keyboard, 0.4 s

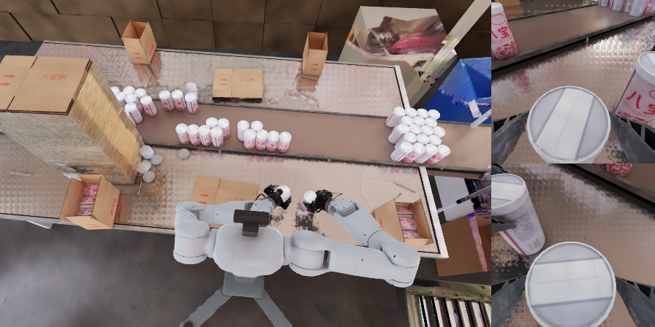R 346 1268 460, -40 75 53, 79 0 61, 81. L 214 1269 490, 56 55 62, 74 0 -67, 82. Camera 1365, 1 89 46, 100 -1 0

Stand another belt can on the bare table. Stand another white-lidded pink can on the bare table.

R> a1 r29 w1 L> a1 r31 w1
